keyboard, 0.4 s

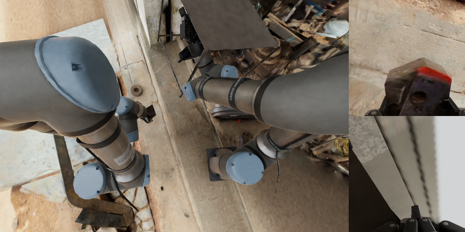R 45 412 514, -53 -64 55, -55 -23 -80, 0. L -135 846 225, 19 97 14, -58 0 82, 71. Camera 1054, 4 97 25, 100 -4 0

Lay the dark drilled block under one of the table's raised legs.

L> d48 f15 w37 e13 x40
